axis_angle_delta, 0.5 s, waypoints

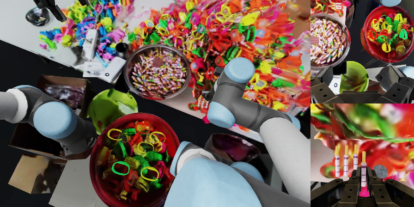R 308 -204 81, 14 0 -99, 0 -100 0, 8. L 248 270 450, -17 -45 -88, -99 5 16, 85. Camera -90 -71 766, 41 14 -90, 32 -95 0

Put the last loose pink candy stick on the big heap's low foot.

right position: 0.6 -0.2 -0.9; rotation: -0.13 -0.87 0.48 0.2; gripper: 0.0
left position: 0.0 0.0 0.0; rotation: -0.99 -0.12 0.08 0.1
